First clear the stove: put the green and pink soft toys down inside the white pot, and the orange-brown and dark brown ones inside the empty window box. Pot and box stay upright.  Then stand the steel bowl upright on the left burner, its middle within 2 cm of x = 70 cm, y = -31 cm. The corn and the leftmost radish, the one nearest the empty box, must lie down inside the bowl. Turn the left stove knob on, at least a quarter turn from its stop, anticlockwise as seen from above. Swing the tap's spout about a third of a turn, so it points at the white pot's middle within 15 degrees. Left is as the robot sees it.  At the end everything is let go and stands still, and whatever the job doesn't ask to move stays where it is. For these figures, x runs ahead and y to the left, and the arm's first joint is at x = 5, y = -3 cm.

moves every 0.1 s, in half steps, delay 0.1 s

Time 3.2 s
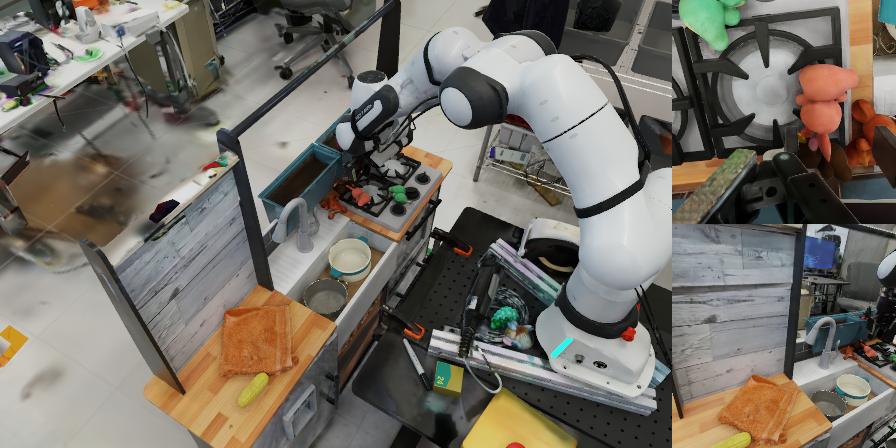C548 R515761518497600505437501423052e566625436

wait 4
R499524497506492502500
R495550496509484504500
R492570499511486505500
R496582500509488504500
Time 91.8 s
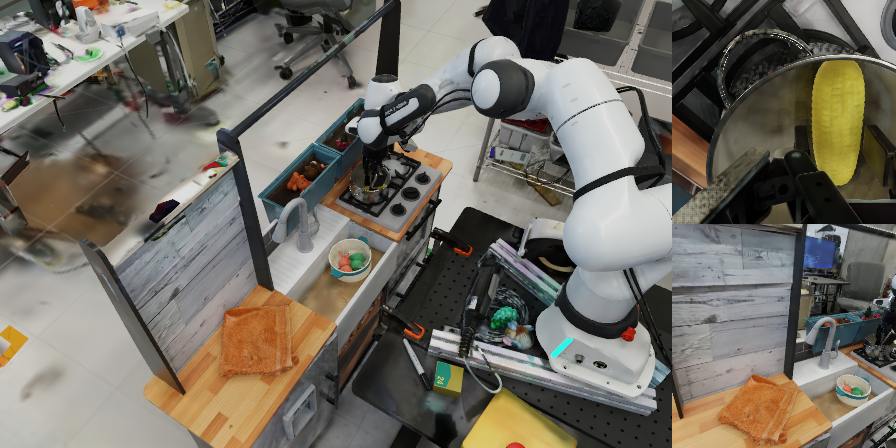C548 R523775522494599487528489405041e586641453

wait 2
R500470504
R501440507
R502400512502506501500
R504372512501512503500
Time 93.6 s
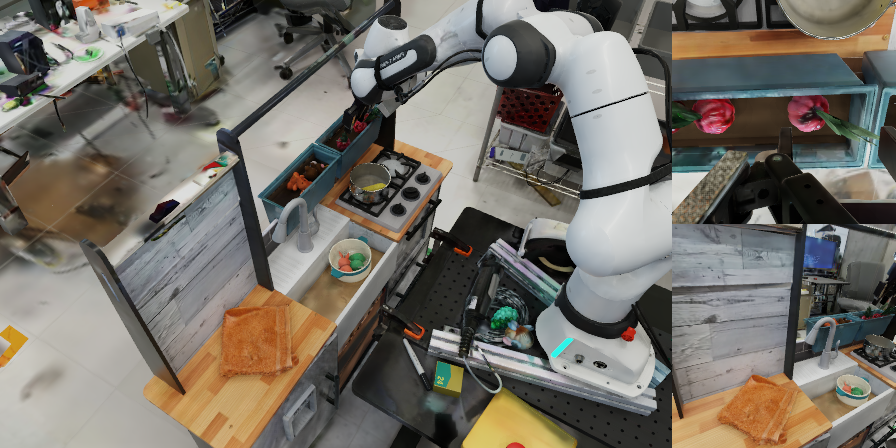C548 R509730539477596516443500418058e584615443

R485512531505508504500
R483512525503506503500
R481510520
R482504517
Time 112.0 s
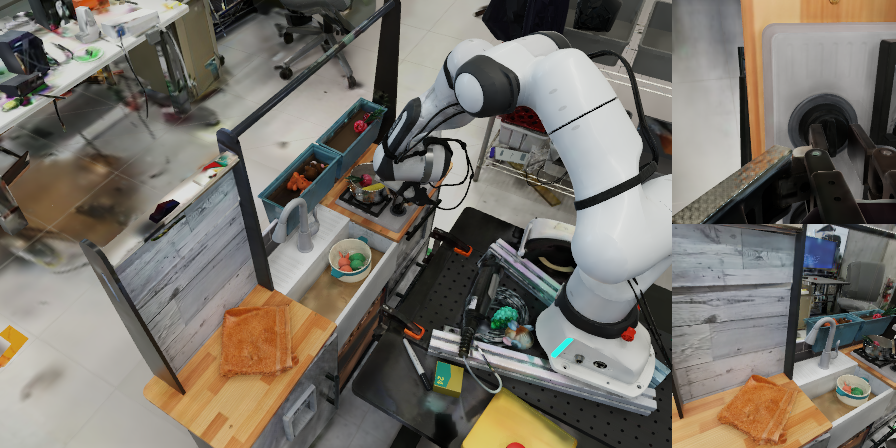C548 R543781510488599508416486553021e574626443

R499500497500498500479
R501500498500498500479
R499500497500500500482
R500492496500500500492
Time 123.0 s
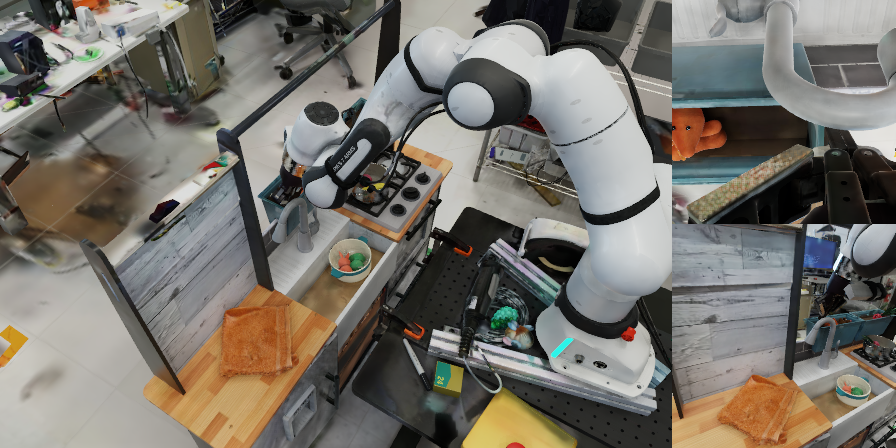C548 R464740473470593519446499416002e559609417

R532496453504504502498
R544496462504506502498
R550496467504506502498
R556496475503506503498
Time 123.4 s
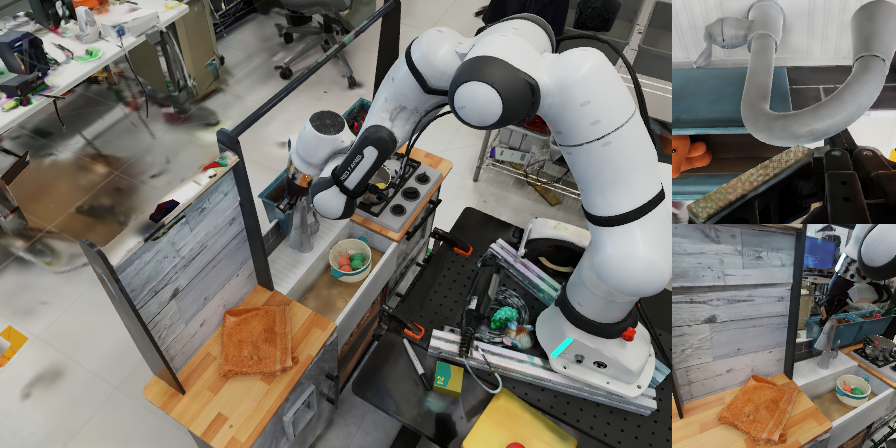C548 R469741466470593519446500416002e559605413

R559494483503506503498
R562494495503506503498
R562494506503504503498
R558492517503504503498
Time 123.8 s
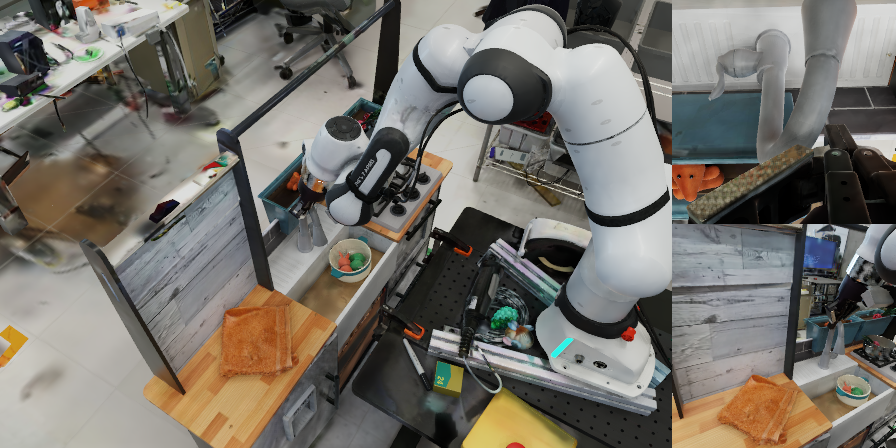C548 R478741464471594520445500417002e562601412

R555492529
R547492539
R540492545
R522492535504498506498
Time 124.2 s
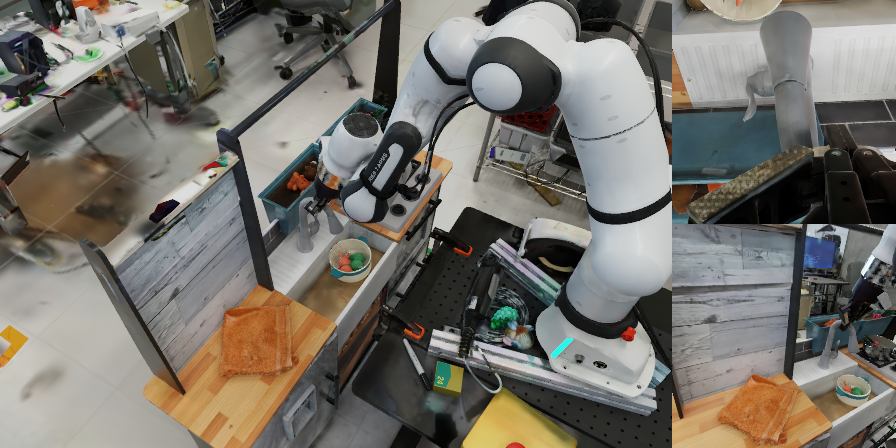C548 R486741468471594520443500418002e565599414

R508492523504498506498
R495492511505496504498
R488492504503496503498
R486492503503496503498
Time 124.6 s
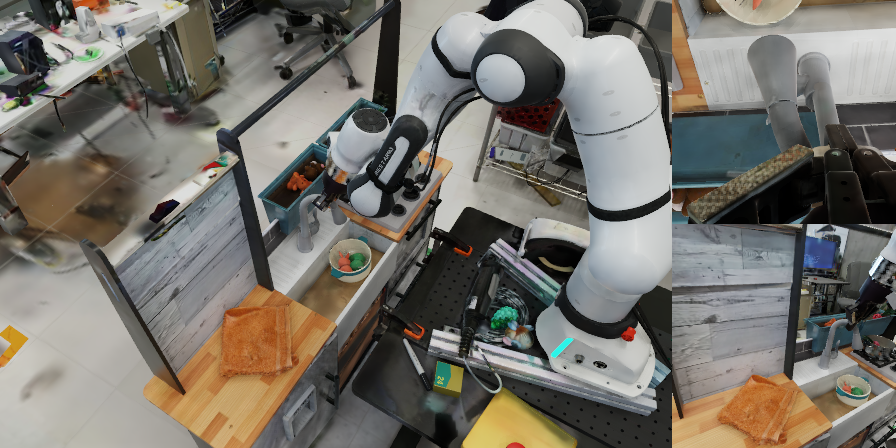C548 R489741470471594520443500418002e567598416

R488494504
R491496507
R493498506
R496500505
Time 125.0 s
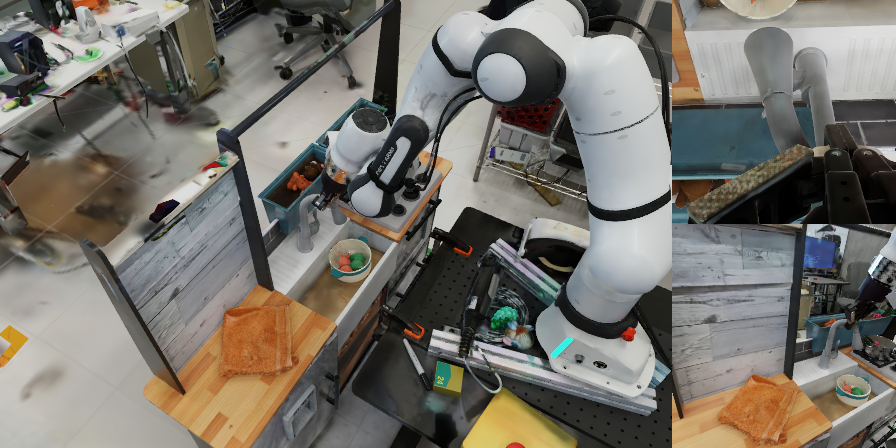C548 R488740470470593521445501416002e568598416

R495502502
R495502502
R496502500
R497502503
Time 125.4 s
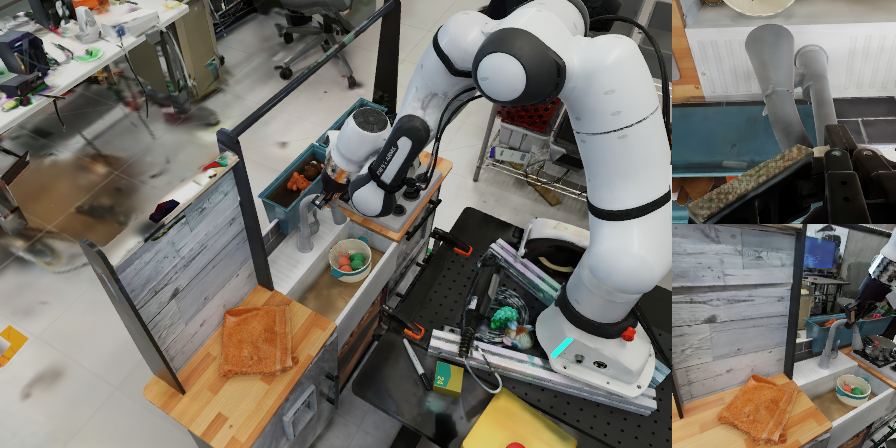C548 R488739471470593521444500417002e568598416

R497502503
R497502503
R497502503
R497504501
R499504502
R499504502
R499504502
R499504502
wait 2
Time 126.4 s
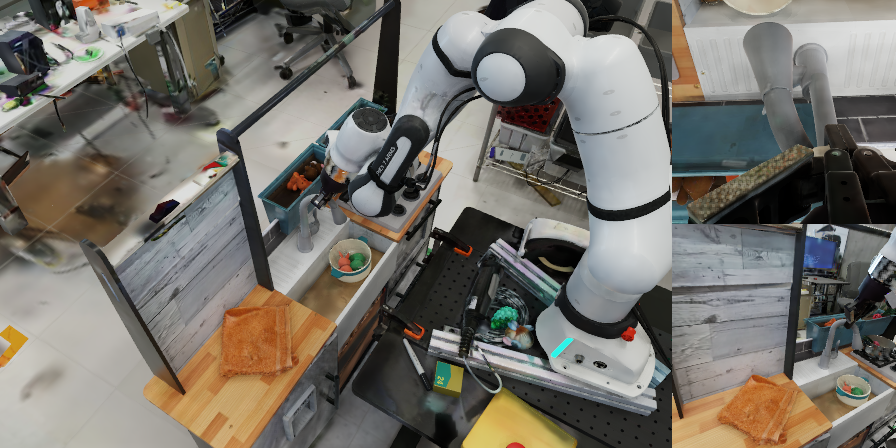C548 R487740471469593521444500417002e568599416

hold
hold
hold
R500488478499500497514
R500478459496500494512
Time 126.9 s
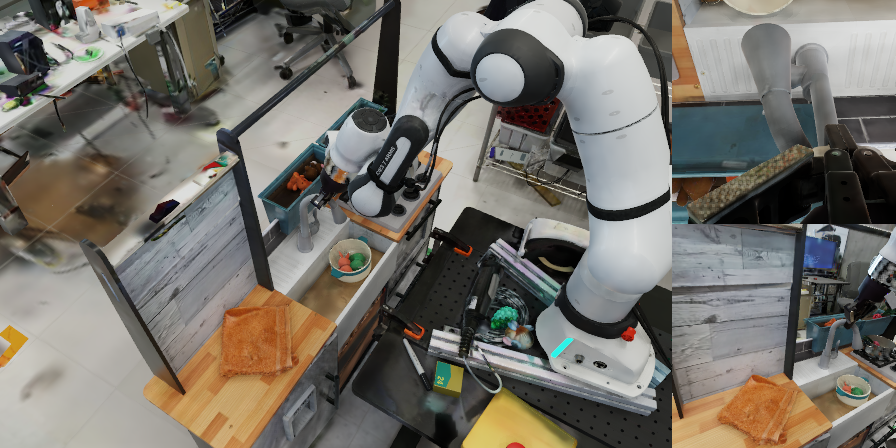C548 R487740471469593521444500417004e568598416

R510460439493500491529
R523440423491502485519
R544414408488502482540
R565394395487502479537
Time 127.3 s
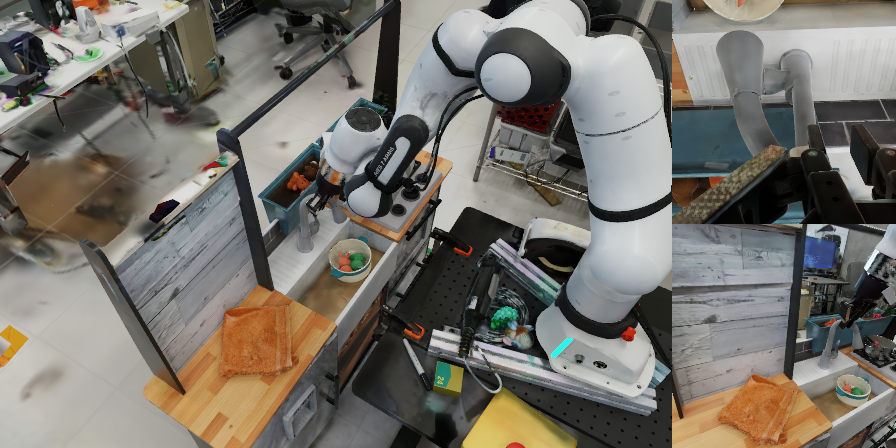C548 R486736464473595518445500417034e570594412

R580382384486502477540
R587378378484502476540
R574408403488502482536
R556442432491504490527
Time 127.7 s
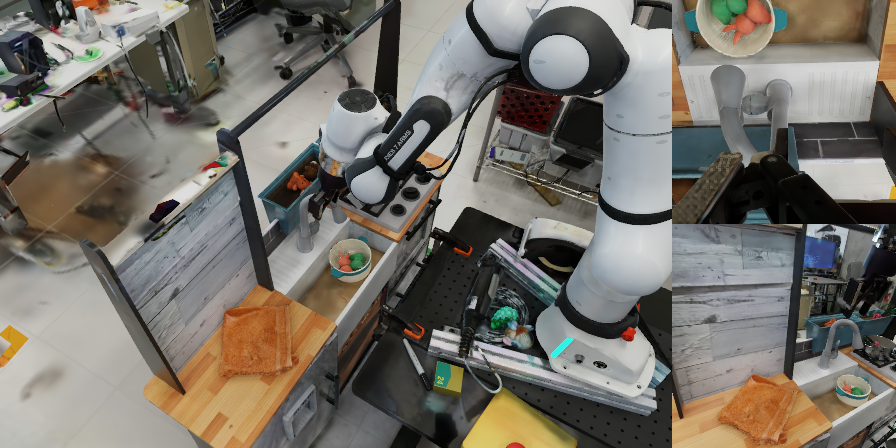C548 R493721451483598512445501416073e578584403

R542474457493504495517
R532494470495504496508
R526500474494504498500
R521496476494504498500
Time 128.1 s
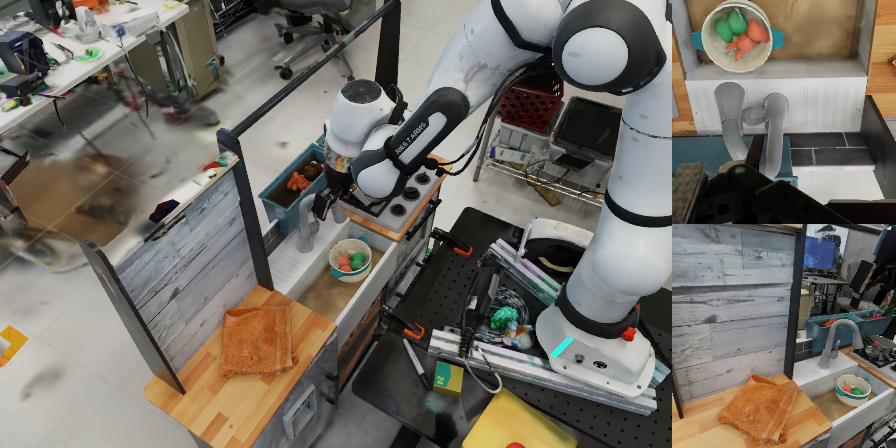C548 R496718448485598511445501417090e583580399

R517492481
R510490487
R507490494
R504494500
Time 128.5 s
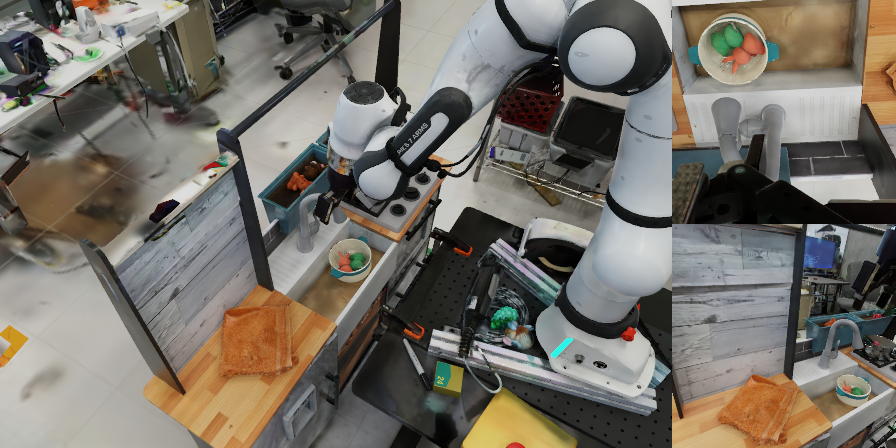C548 R498718445486599510443500418090e584579398

hold
R500502504
R498504504
R497504503
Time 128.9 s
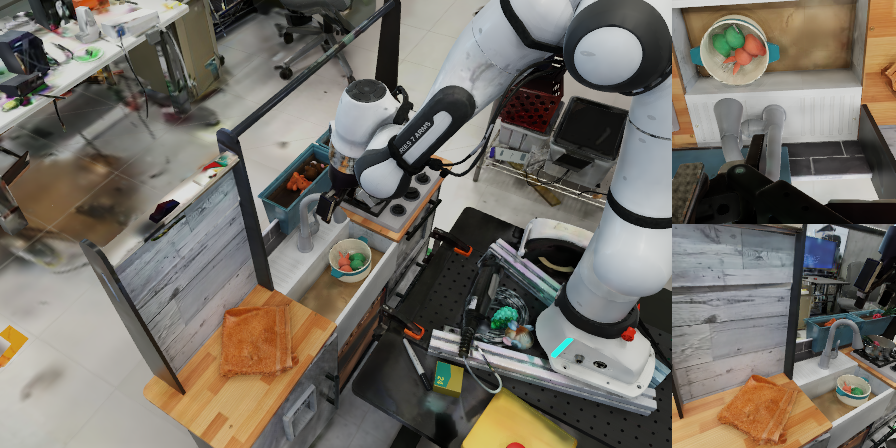C548 R498717445486599510443500418090e585579398

R496504500
R496504500
R496504500
R496504500
R496504500
R497504501
R497504503
R497502503
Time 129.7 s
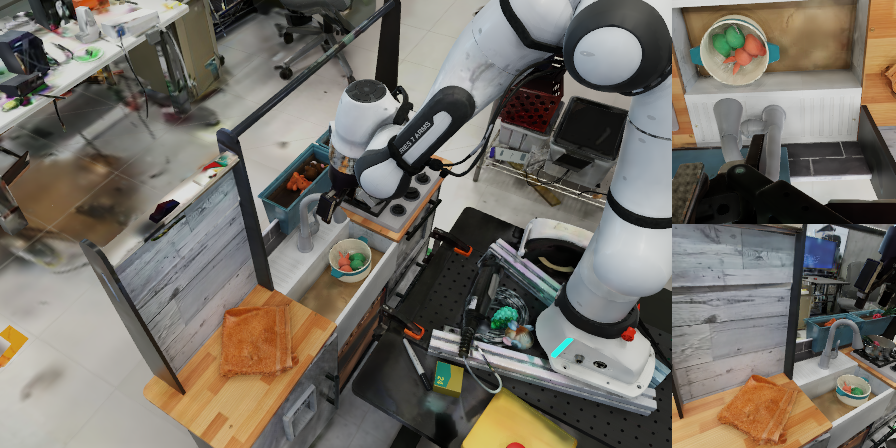C548 R498717445486599510444500417090e585579398

R495500502
R495500502
R494500504
R495500502
R497500503
hold
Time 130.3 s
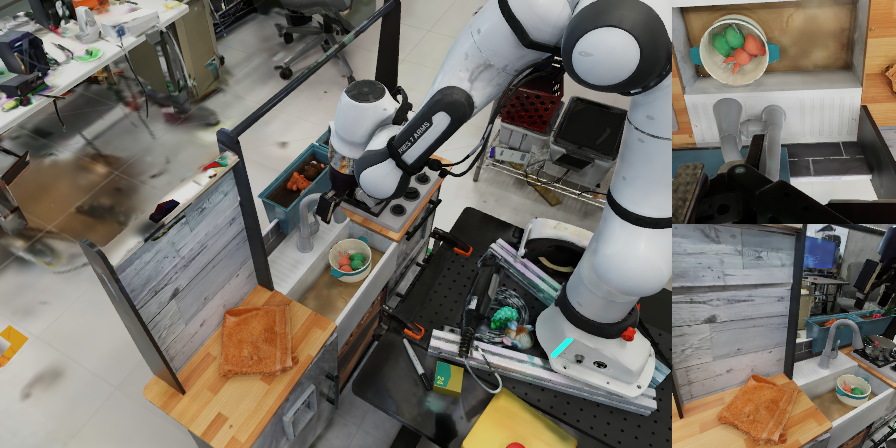C548 R498717445486599510444500417090e585579398

hold
hold
hold
hold
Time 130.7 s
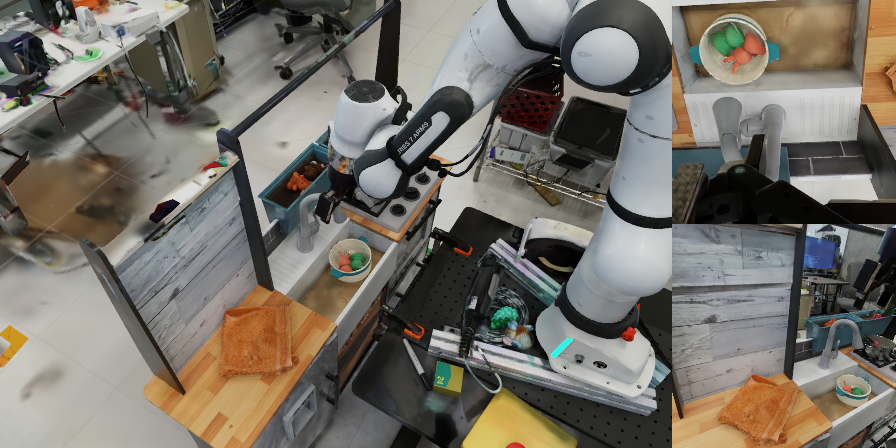C548 R498717445486599510444500417090e585579398

hold
hold
hold
hold
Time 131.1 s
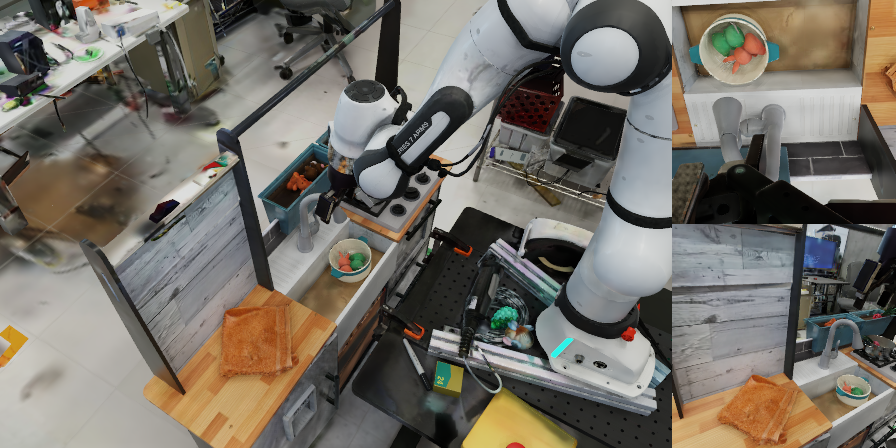C548 R498717445486599510444500417090e585579398

done
